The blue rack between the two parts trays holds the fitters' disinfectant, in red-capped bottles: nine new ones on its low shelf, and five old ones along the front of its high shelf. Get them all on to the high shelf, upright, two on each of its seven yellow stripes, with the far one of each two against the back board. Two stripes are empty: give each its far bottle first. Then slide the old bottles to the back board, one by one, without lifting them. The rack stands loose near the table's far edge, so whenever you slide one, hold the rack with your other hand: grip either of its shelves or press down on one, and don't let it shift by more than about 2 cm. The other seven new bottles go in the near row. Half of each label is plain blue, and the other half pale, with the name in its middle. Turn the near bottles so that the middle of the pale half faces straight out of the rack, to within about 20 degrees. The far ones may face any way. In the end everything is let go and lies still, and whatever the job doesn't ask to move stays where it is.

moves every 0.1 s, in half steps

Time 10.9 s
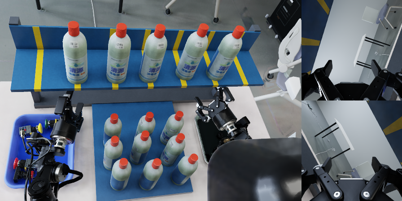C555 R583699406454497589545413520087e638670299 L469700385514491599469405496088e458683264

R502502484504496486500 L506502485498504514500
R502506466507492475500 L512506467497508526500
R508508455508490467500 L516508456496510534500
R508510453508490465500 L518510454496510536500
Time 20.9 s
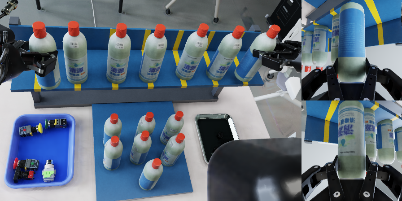C555 R600629393445550567423500437058e655620296 L457629368535550579591501459058e428623262

R509496545500510502490e479478520 L471490541500490498490e507480525
R515498560502514500490 L459496553500486500490
R519502573500516500490 L454498563500484498490
R506504547498510500490 L475498541500492498490
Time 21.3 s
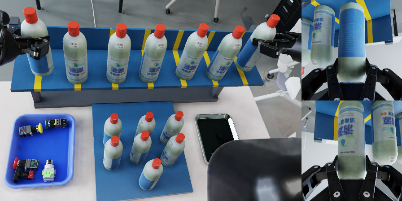C555 R604629405451549572417500444058e650618302 L450628378529550582594501467058e430621269

R502510547500508500490 L479508544500492498490
R503518555500510500490 L475514553500488498490e514488534
R507524557498512500490e464490530 L471520555500488500490e516486534
R501516540498510500490e471488521 L477510540500492502490
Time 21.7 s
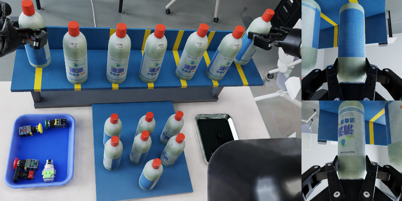C555 R604632415456549575414500449058e644617307 L446631388523549584596501473058e432620275

R502512532500508498490 L484510530500494500490
R501514528500506500490 L489512527500494498490
R501520524 L487514525
R504518521498504500490 L487514521
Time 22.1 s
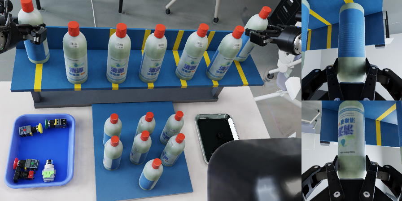C555 R605634420459549577412500453058e640617310 L444634393521549584597501476058e434621279

R501512512 L492508513
R499512508 L495506509500496500490e504488502
R501514508500502500490 L495506509e502488500
R503516510 L489508507
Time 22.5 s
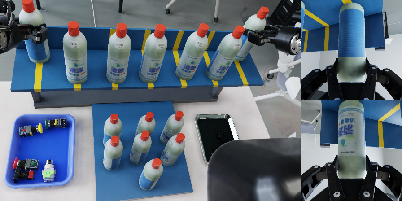C555 R604636422460549577412500453058e639618311 L443636395520549585597501477058e435620281

R501512508 L491506507
R501510506 L495508505
R501512504 L496508503
R502510502500502500516e500492498 L494506503500498500515
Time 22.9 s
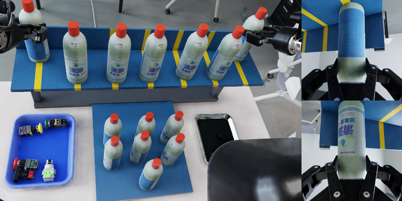C555 R604637423459549577412500453059e638619312 L443636396520549585597501477059e435620281

R502508502500502500516e500492498 L494506501500498500515
R508504501498502498512 L494506499498498500512
R510510501 L496508500
R504510499 L494508499
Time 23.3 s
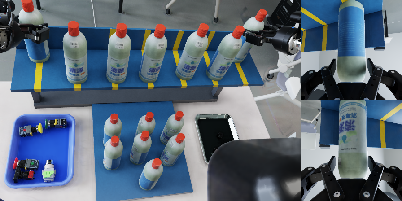C555 R604637423459548578411500454072e638617312 L443636397520548585597501477072e435620282

R502510498 L494508497
R504508500 L496506498
R504506500 L498504500
L498504500
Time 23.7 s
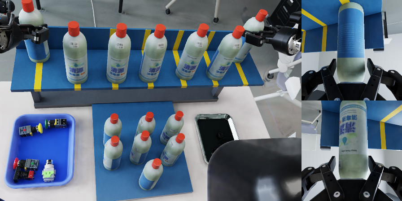C555 R604638423460549577411500454072e638617311 L442637396519549585597500478072e435620281

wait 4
R510490483 L496490481
R518478466 L490480463
R526476453501504508500 L488476450500498500500
R525480447502506516500 L492484447498496500500
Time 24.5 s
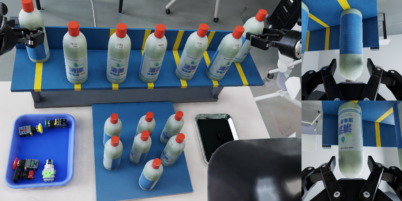C555 R606635416459548578411496455072e645618306 L441634389519550585598500479072e432619275

R518504452501508524500 L510514451494492501500
R513520463498508530500 L525542459490488503500
R509524475497506522500 L528542469490492503500e493494473
R508520481498506520500 L526538467494492503485e493490471
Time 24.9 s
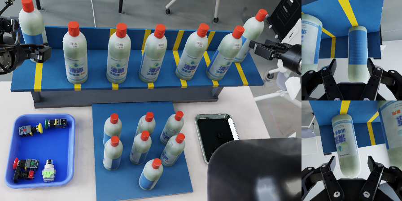C555 R608638409454541579411479459072e654622298 L445641381512555583599500486070e430619268

R501518478499506524500 L527538461496488503485
R505522478497508524500 L535546458496488501490
R503522476495508524493 L536542456498490500486
R501520476497506526493 L538540452500490500488
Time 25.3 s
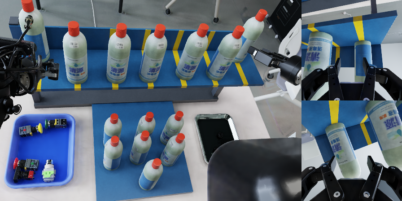C555 R607642405451534580415462463069e658624293 L452649373504557582600500495051e428619262

R501520476497506524495 L538538452500490500492
R503520476495506524493 L548536457500492500495
R501518476493506525493 L555534464502492500495
R501518476493506523500 L558532469504492500500
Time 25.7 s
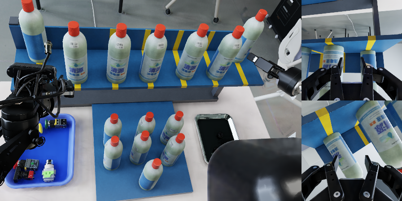C555 R606646400448528581422446469060e660625287 L461656365497555583600500503043e428618260

R498520469495508528492 L564532486504492500500
R494522465492508535493 L568522504508490503500
R495530461489506537489 L554508517510488503500e585362581
R496532463490508535492 L534504518509486507500e589378577
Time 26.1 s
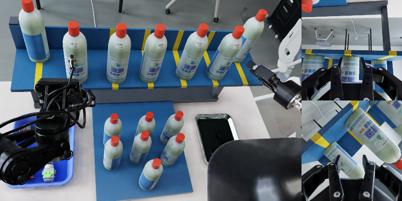C555 R604650393446518582438426476049e663625282 L472663365495555584600496508042e435605270

R497536461488508535490 L513492522511488511500e581408560
R493534459488506535494 L511490522509494509500e559448544
R497536461488508535494 L511496511
R496538463488508535500 L504500502
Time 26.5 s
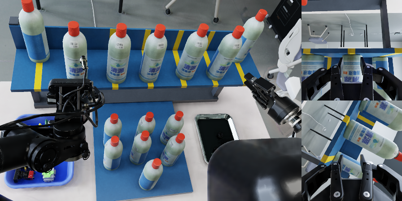C555 R602656385447511584459410485040e664626279 L474662368489551585599500512042e446594278

R495542471488508535500
R495542477487506537500 Le526474503
R489544491489506537500 Le532468504
R490544501490508535500 L501492504
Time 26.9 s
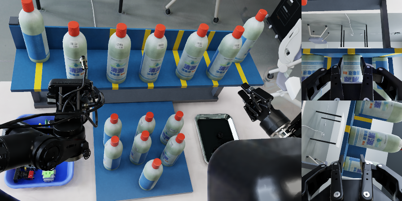C555 R601664382449503586484402494039e664630281 L474662368490551586599500512042e448591278

R481538520490506531500
R480528534493504523500
R480518534496502518500 Le534470504
R488506519499500510500 Le540466505
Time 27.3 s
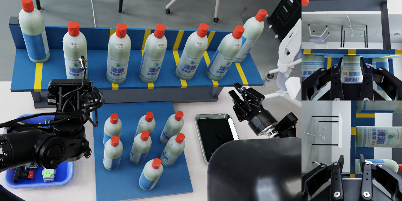C555 R597670387451501587499400500039e661638286 L474663368490551585599500512042e451589278

R488496517 L500494502
R489494523
R489494523e493524507
R490494517e496524503 Le534476504
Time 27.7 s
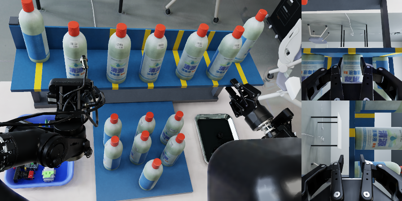C555 R595670391451500587500400499039e660641288 L474662368490551585599500512042e453587279

R495500511 Le536474504
R495500511 L498496500
R494498515
R492494515
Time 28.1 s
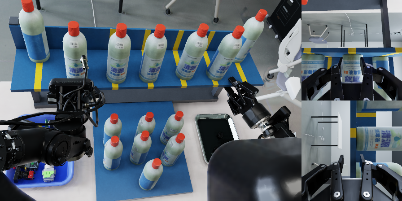C555 R594670393451500587500400500039e659643289 L474662368489551586599500512042e456584279

R495494509502500500461 Le524486503
R497494506502500500461 Le526486503
R500496504502500500475
R500498502500500500488
